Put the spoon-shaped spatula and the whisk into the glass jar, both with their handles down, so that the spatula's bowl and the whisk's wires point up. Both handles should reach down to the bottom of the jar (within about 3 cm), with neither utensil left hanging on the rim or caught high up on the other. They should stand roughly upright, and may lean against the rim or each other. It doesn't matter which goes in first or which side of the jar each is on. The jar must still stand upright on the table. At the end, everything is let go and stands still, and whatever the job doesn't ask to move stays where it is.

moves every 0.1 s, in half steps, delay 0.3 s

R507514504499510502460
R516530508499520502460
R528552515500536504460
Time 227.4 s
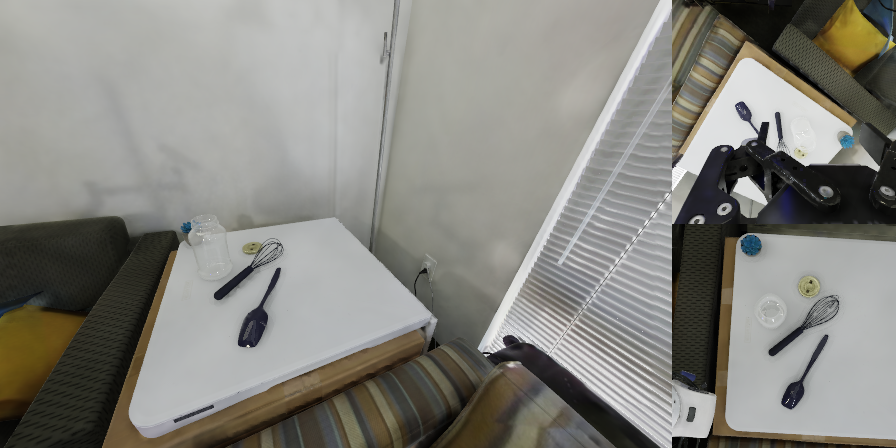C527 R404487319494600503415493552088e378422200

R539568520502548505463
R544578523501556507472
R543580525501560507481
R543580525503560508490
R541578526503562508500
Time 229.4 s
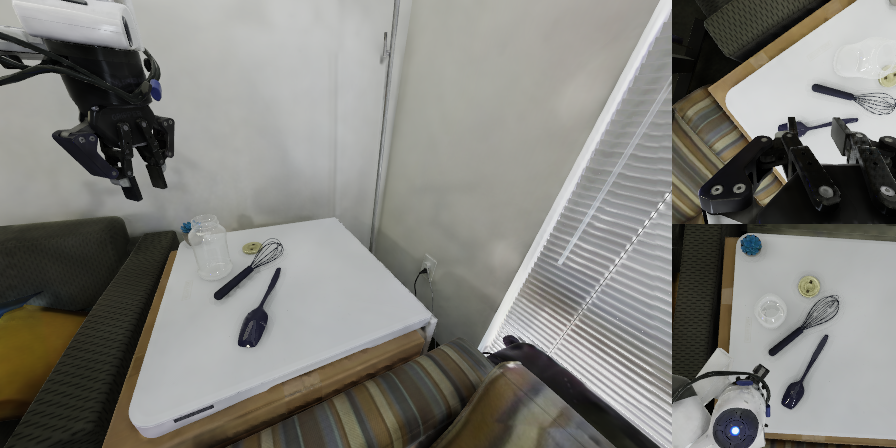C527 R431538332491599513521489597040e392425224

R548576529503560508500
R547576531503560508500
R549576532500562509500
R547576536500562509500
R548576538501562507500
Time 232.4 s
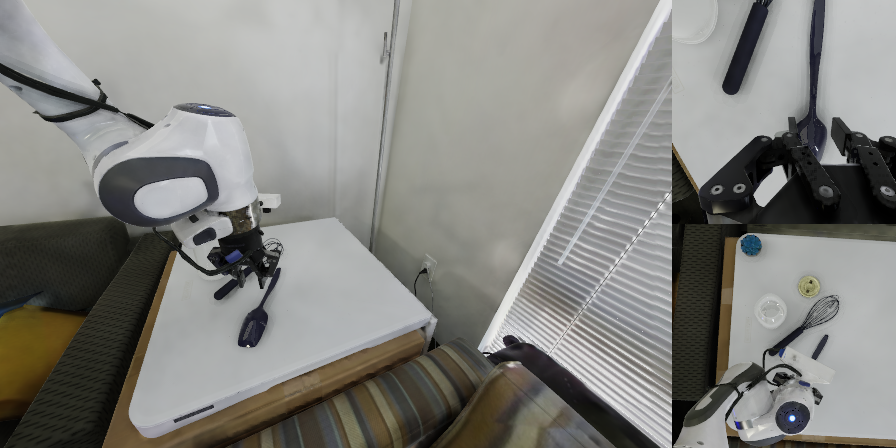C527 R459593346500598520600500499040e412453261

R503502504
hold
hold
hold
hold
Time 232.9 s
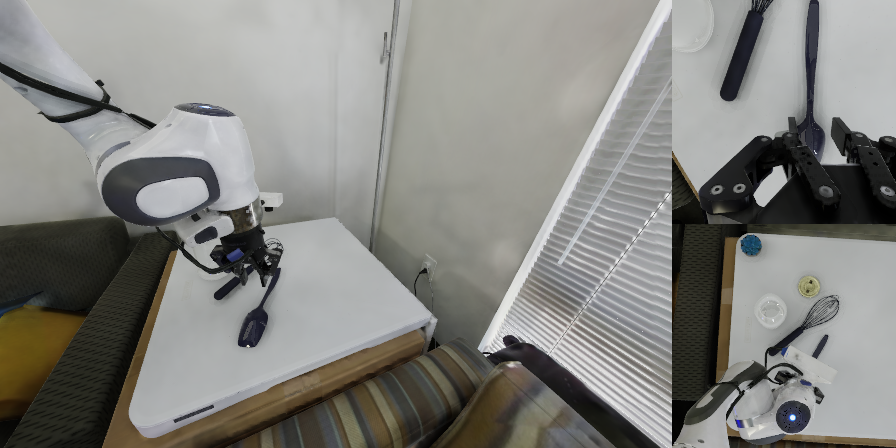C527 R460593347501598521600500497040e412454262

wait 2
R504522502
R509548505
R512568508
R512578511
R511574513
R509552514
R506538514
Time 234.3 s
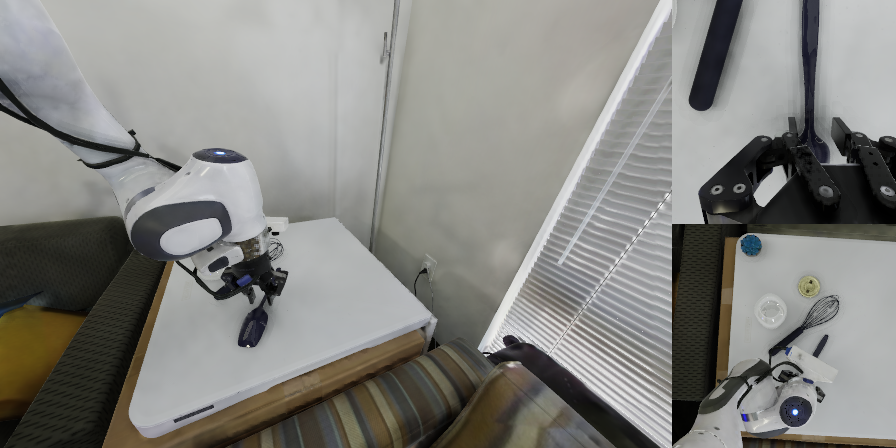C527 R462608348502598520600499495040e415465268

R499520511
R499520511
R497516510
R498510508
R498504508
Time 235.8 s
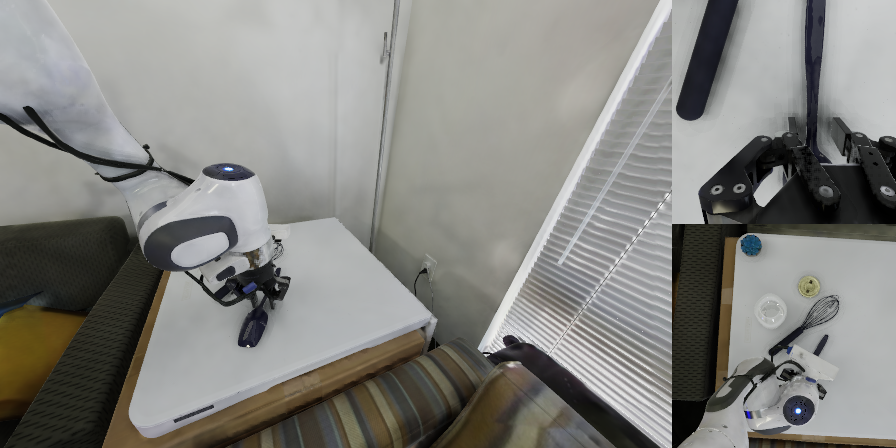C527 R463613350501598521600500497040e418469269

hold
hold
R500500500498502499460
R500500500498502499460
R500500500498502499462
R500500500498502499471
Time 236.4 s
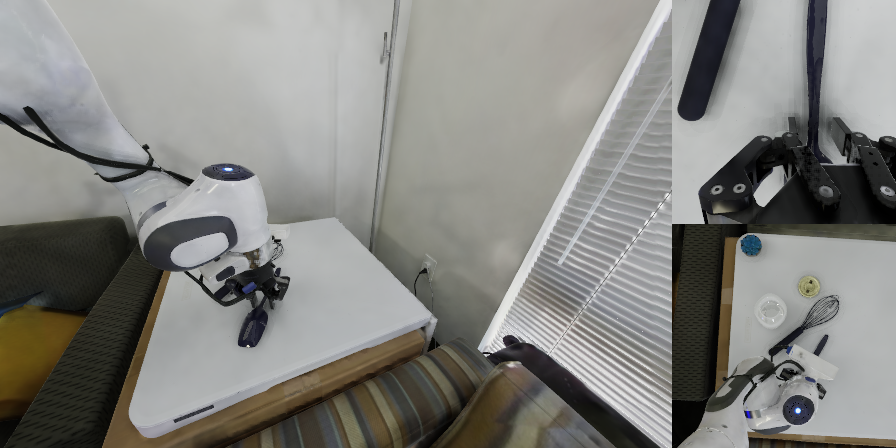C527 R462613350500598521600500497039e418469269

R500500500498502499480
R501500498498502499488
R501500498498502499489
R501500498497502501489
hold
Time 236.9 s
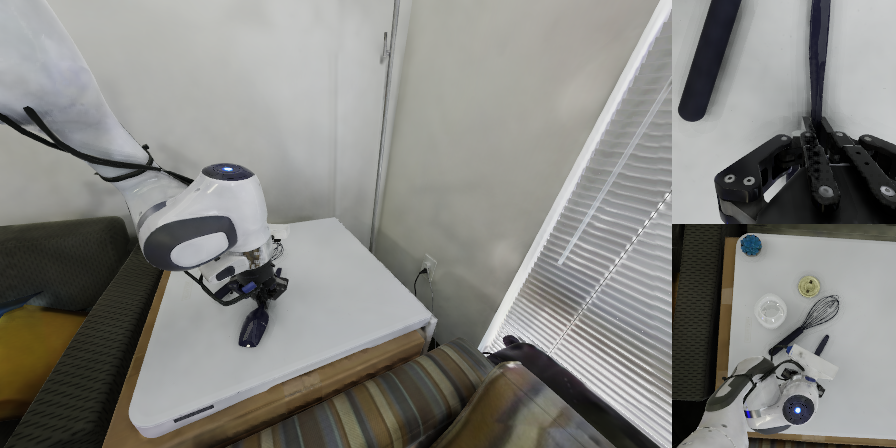C527 R462613350501598521600500497012e417469269

hold
hold
hold
R499476497
R498452499
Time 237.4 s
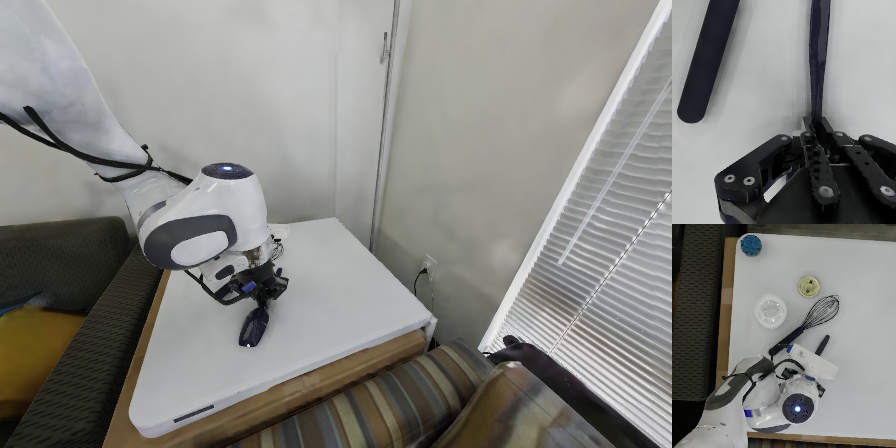C527 R462613350501598521600500496012e417469270

R494408508493490492490
R485368517488480485490
R474344525482470479490
R465336529477466475490
R465346525475464474490
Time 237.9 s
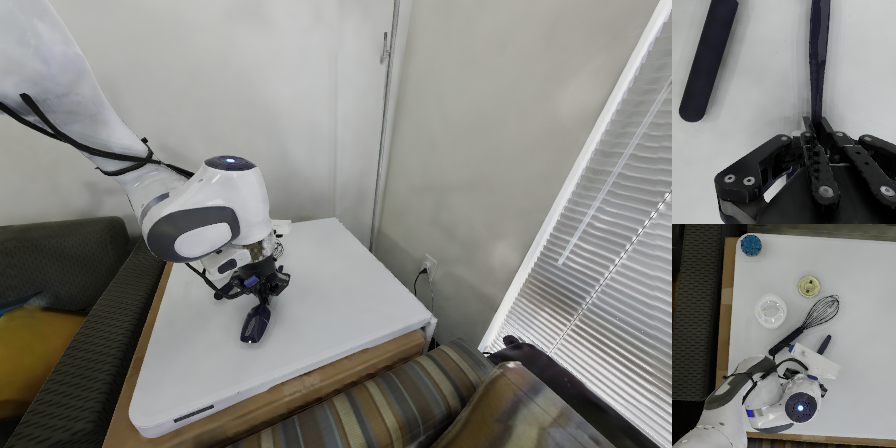C527 R464609351502598519600498498012e414467269

R469360520474464473490
R476376517473464470490
R480386517473464470490
R480394517473464470490
R479398518473462470490
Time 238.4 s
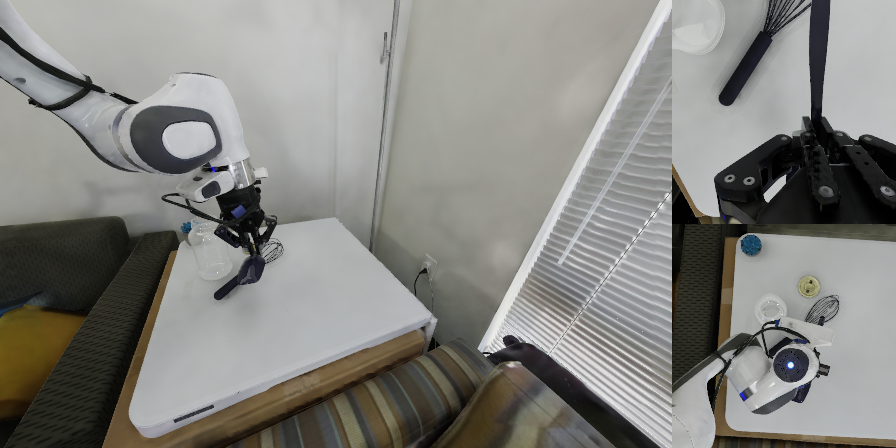C527 R458581359515599507596484521012e399456268

R479402518473462470490
R480406521474462471490
R478412520472462472490
R479416518472460472490
R479422518469458473490
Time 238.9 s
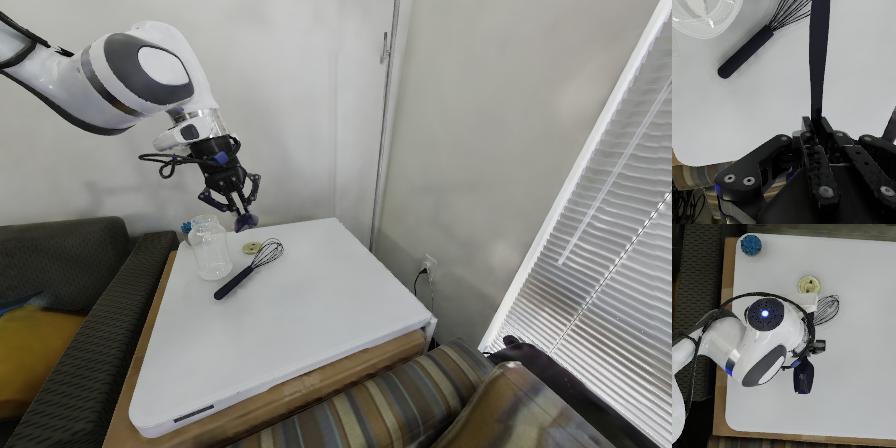C527 R453562365534594496584472545012e389452267

R479426518469456473490
R478432520469456473490
R480438521469456473490
R478446520467456472490
R478452520467456472490
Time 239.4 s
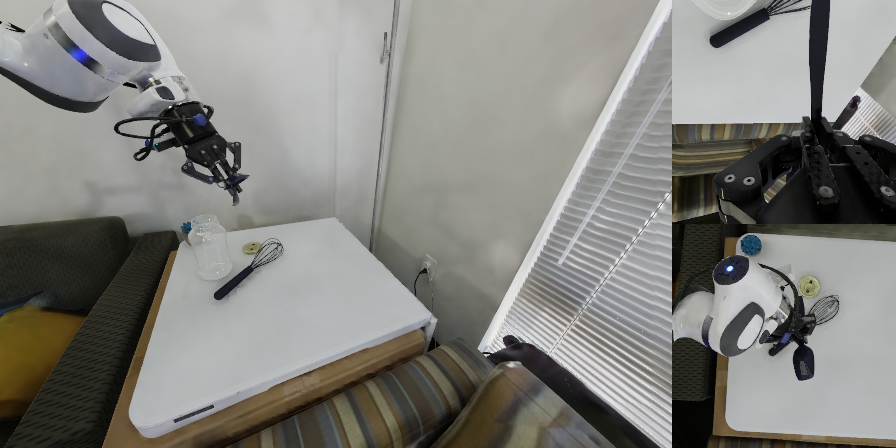C527 R447548369552585491567466567012e382452267

R478458520468456470490
R477464522466456469490
R477470522466456471490
R476474521466456471490
R476478521466456471490
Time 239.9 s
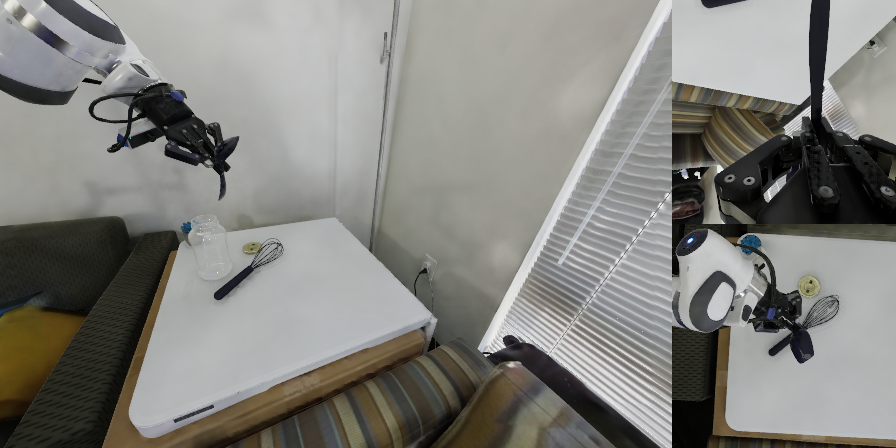C527 R440537374568573493543468585012e375452266

R475480518464458470490
R474486516464458470490
R474494511465460473490
R482500504471468478490
R487504500473472482490
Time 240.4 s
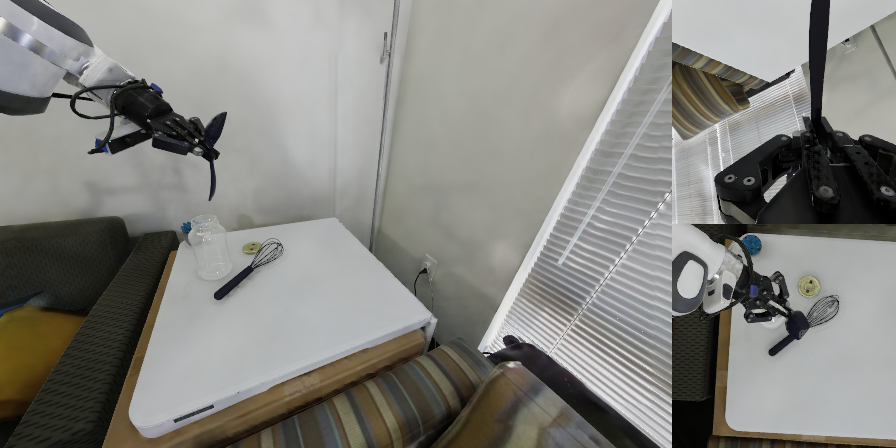C527 R434531378582558500516478596012e369453266

R491504500474474484490
R491506500476476485490
R491508500477476488490
R494510499480480492490
R494510499480480492490
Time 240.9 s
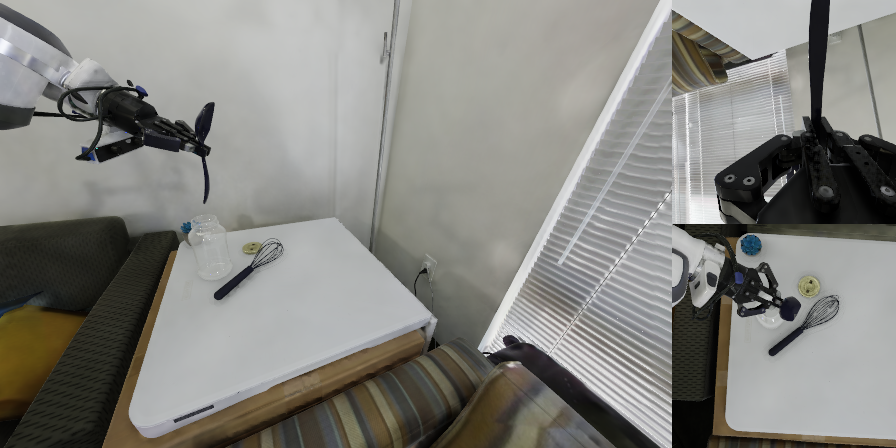C527 R429530381589546507498488599012e364454265

R492510503480478492490
R495512502481480493490
R496514498484484496490
R501514498488488498490
R504512497488488501490
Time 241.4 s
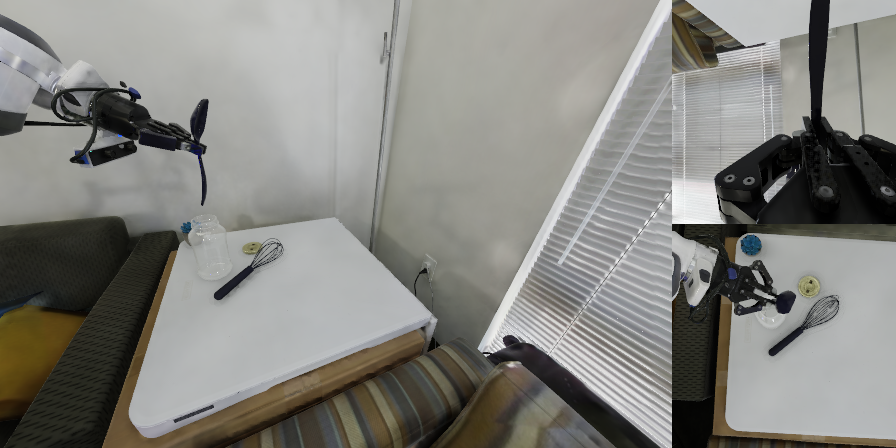C527 R426529381591540511490495599012e362454265

R505512498488490501490
R505512498488490501490
R504510497490492502490
R502506496495494502490
hold
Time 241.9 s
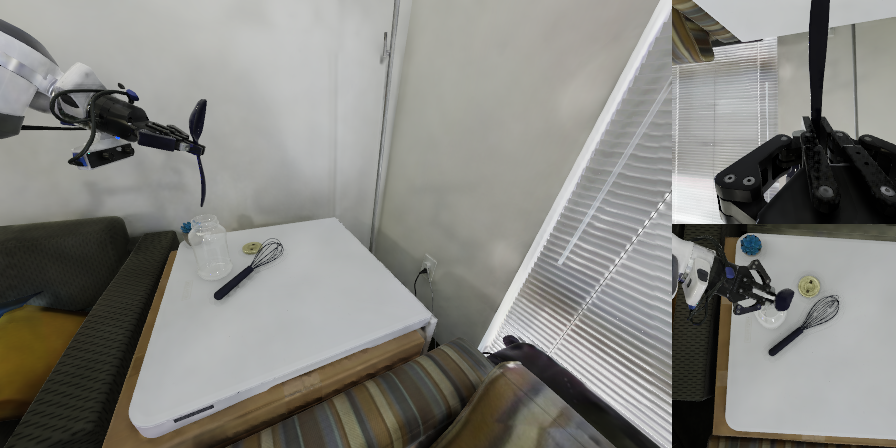C527 R426530382591539513487498599012e362454265

hold
R499496497
R499496497
hold
hold
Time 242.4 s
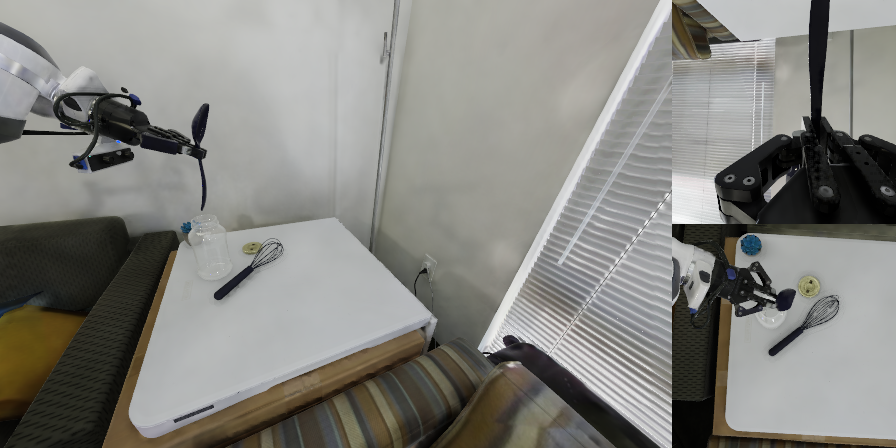C527 R426531381591539514484502599012e362453264

hold
R497504501
R497504501
hold
hold
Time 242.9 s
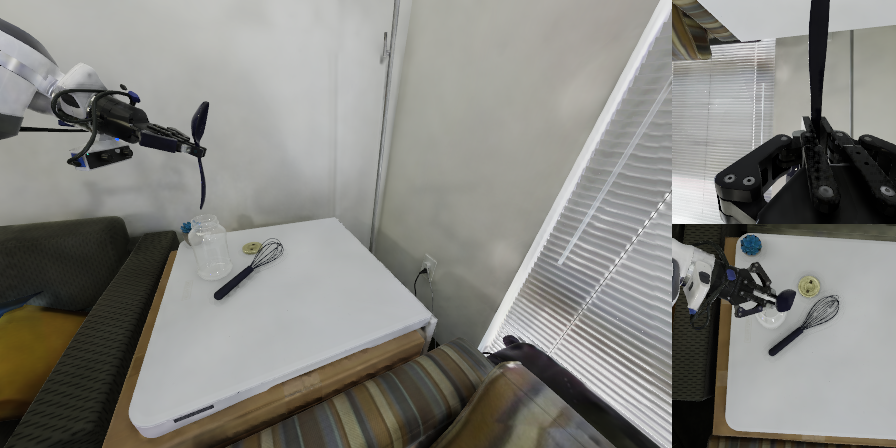C527 R426531381591540514484501599012e362452264

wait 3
R508512502500502496490
R512522499501502494490
R509550500501502494490
R504574500503502495490
R496596503503502495490
R492606507505500496490
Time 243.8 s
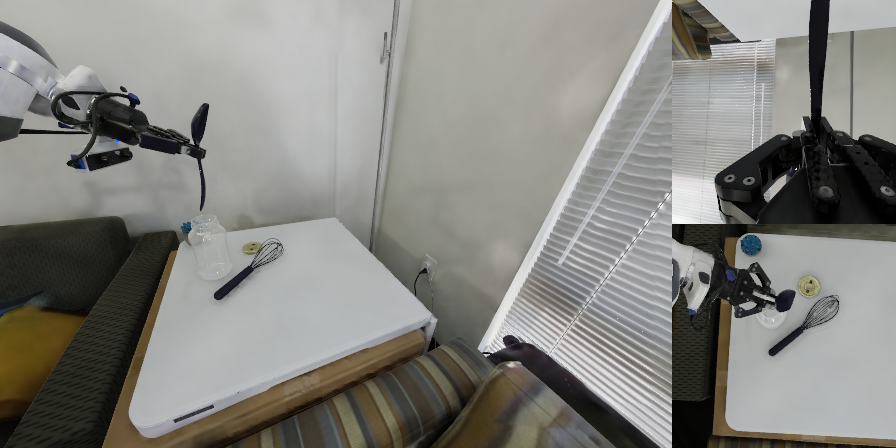C527 R427532381591539514484502599012e362453264

R493584510505500496490
R494582512506500497490
R494580515505500498490
R495562518505500498490
R495564518505500498490
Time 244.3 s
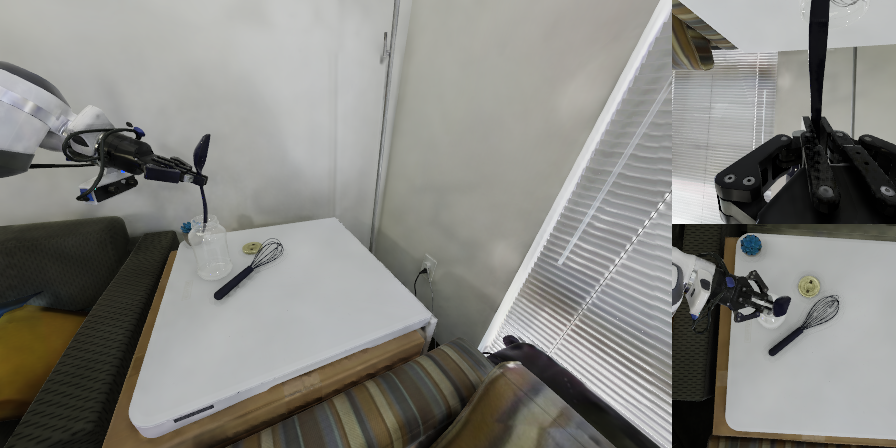C527 R425548379591538514484504599012e360459268

R497562519506502497490
R497556519505502498490
R497552519505502498490
R497546519505502498490
R499542520505502498490
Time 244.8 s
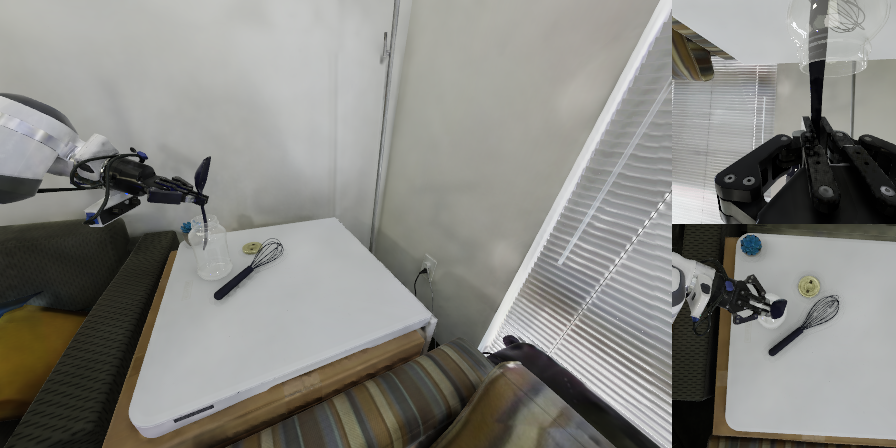C527 R424559378591538514484504599012e359465271

R500532518507502499490
R502522517507502499514
R503516515506502501500
R503510515504502500513
R502506514504502500506
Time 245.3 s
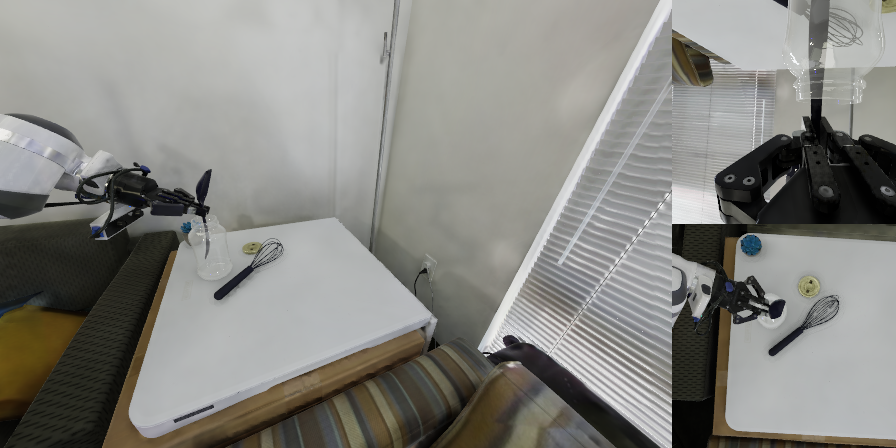C527 R423566378592537514483504599012e358470273

R500506513504502500512
R498504512504502500512
R496504512504502500527
R495502506503502499519
R490498502502502501533
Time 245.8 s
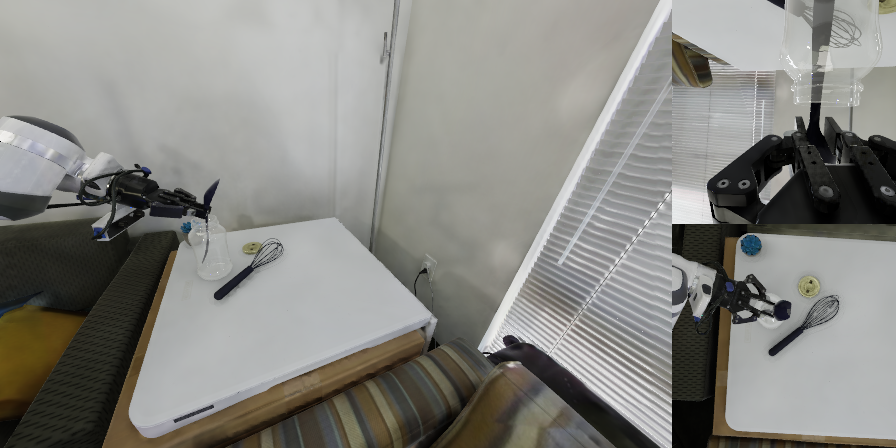C527 R423567379592537514483503599030e358470274

R485492499502502501527
R486494497502502501519
R489494494500504500511
R493494492
R496494491
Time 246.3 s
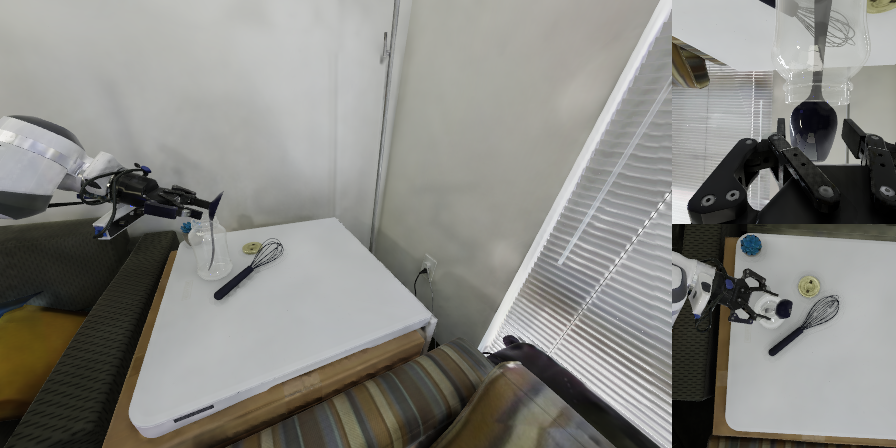C527 R422566381591537516483502598064e358471274

R496494491
R496496491
R496496491
R495496493
R496496495
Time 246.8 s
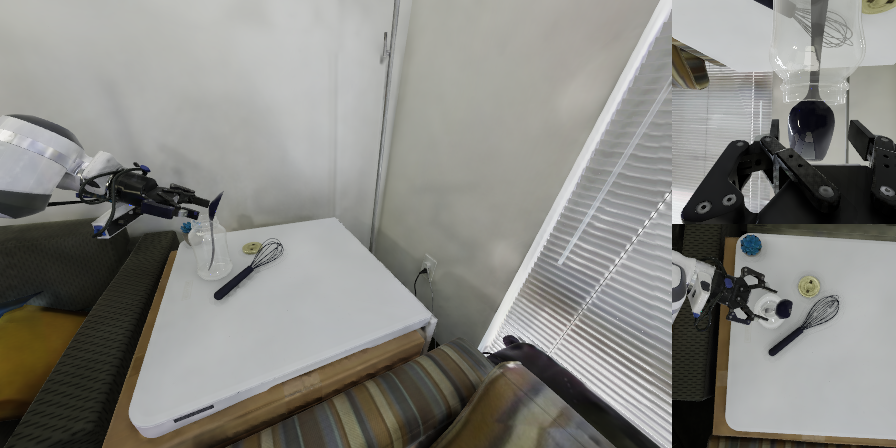C527 R421566381591538515483501599071e358471274

hold
hold
hold
hold
hold
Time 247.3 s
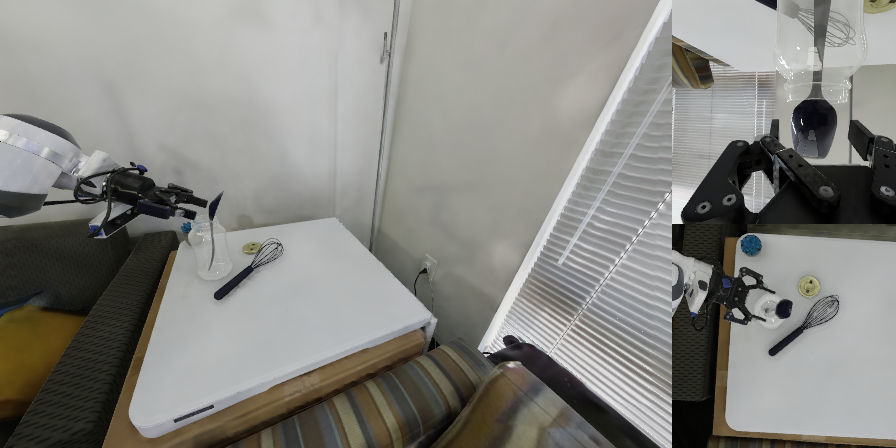C527 R420566380592537514485501599071e357471274

hold
hold
hold
hold
hold
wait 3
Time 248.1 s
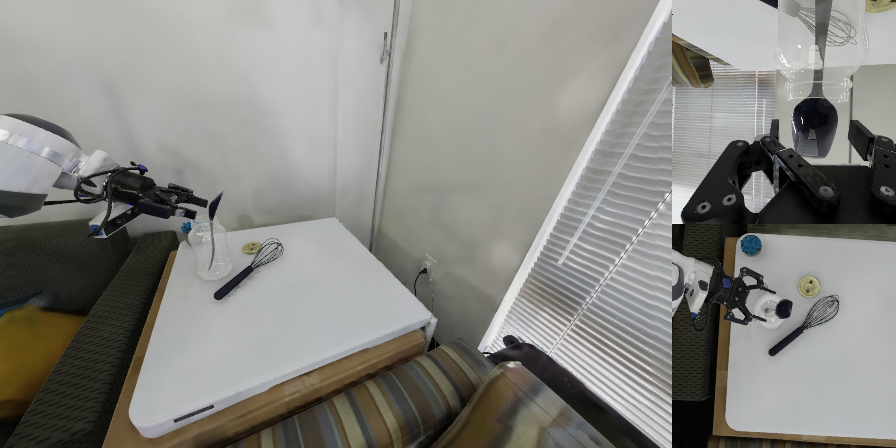C527 R421565380592537514485502599071e357470273

R479486498501498507500
R456472493498498512500
R441472470493488523469
R434478445489476530469
R449502420484466535471
R469520403482458536480
R489536400481454533489
R500544399481454533500
R510550406481454533500
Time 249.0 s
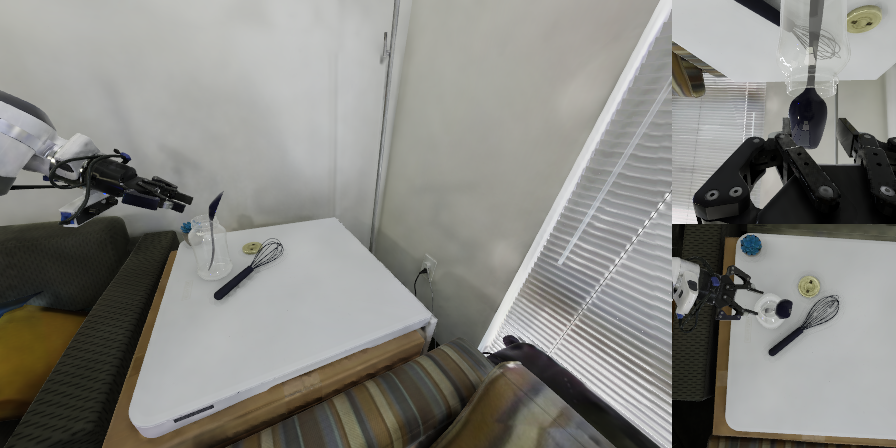C527 R412562377585549521474504597046e358460268

R516552416481454533500
R524554427481454533500
R529556436482452531500
R536558444480452530500
R539564450480454530500
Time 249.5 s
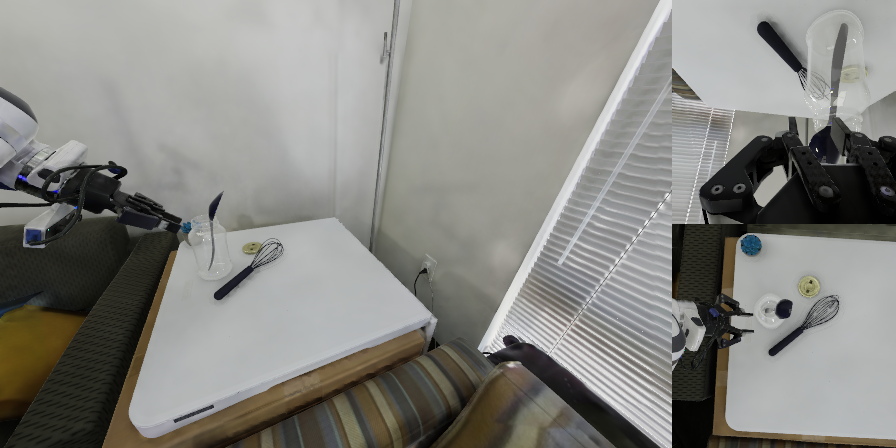C527 R414570364566566536447507584039e367446260

R546570459482456531500
R548574468483458529500
R539566482488470523500
R532566494489476521500
R521562504490480520500
